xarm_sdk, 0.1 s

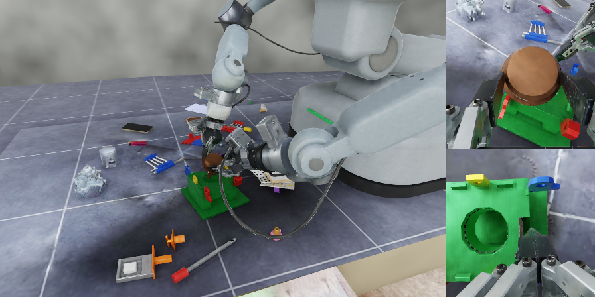R 456 -17 105, 31 9 -95, 24 -97 -1, 0. L 454 125 188, 43 -78 -45, -81 -55 19, 54. Camera 642 747 584, -28 -83 -48, -95 31 0
right.set_servo_cartesian([455.6, -16.5, 104.5, -179.1, -18.8, 13.9])
right.set_gripper_position(0)
left.set_servo_cartesian([454.4, 125.0, 188.5, 157.5, -61.0, -35.7])
left.set_gripper_position(457)

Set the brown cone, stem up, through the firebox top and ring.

right.set_servo_cartesian([453.5, -16.1, 119.1, -176.2, -21.9, 22.3])
left.set_servo_cartesian([451.7, 123.3, 180.9, 133.4, -57.4, -9.0])
left.set_gripper_position(107)
